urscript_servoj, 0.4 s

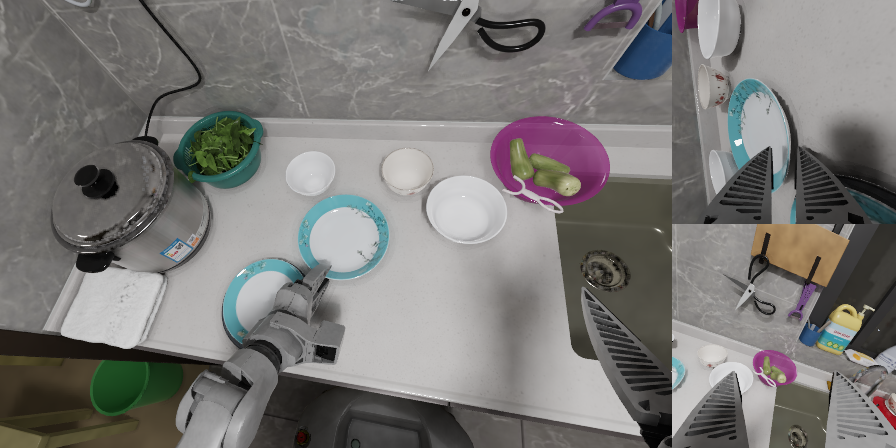R joints -70 13 -26 -168 -103 -61 69, 455 -242 369, 92 -8 -37, 6 -93 35, 118. L joints 61 33 28 -123 72 29 -51, 521 151 44, 71 -10 -70, -69 13 -71, 30. Camera 357 1 694, 39 20 -90, 16 -98 -15
servoj([-1.2199, 0.2198, -0.4478, -2.9235, -1.7952, -1.0721, 1.2126]) # right
rq_move(4) # right
servoj([1.0612, 0.5710, 0.4887, -2.1421, 1.2545, 0.5062, -0.8965]) # left
rq_move(192) # left

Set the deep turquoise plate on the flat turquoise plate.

servoj([1.0295, 0.5487, 0.4961, -2.0852, 1.2271, 0.4808, -0.8792]) # left
rq_move(255) # left
